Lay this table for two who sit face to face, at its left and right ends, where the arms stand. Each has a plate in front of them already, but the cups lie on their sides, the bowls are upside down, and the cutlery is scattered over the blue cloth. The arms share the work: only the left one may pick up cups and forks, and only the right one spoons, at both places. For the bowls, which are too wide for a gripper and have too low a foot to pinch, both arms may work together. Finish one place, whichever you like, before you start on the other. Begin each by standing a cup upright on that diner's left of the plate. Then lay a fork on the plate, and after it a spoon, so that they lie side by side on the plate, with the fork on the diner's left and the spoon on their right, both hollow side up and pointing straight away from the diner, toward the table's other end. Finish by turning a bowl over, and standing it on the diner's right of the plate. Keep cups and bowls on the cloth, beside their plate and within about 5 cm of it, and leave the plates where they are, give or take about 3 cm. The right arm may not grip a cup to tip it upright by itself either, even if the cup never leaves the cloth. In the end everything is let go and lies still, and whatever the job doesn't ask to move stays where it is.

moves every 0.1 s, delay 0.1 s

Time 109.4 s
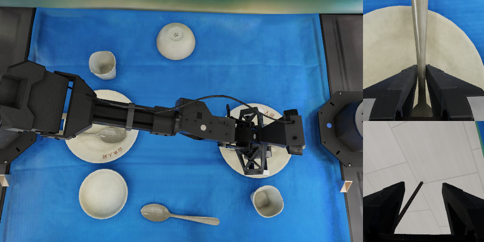C576 R531620190486595474542530586038 L558656271565576498500497400006

L509512500
L506508498
L504507498
L504507498
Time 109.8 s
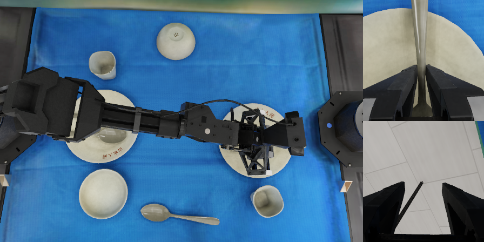C576 R531620190486595474542530586038 L559659272565576499501498400006

L503508498
L504508499
L503508497
L503506498
